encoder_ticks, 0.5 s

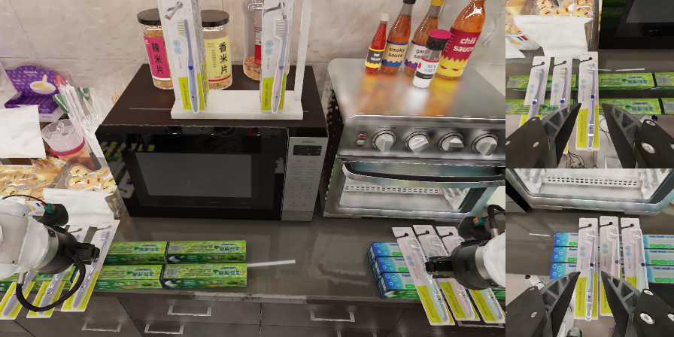R joints -98 25 81 -106 118 39 -8, 439 -408 111, 45 3 -89, 7 -100 0, 33. L joints 54 -5 -56 -121 -140 48 64, 418 345 110, 45 6 -89, 6 -100 -4, 34. Camera 82 -42 696, 74 5 -68, 6 -100 0
930,2334,2966,838,3395,2490,1956,33,2661,1993,1414,676,452,2593,2781,34

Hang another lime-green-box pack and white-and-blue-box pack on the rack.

900,2334,2985,849,3393,2488,1955,34,2671,1986,1423,688,460,2582,2771,34
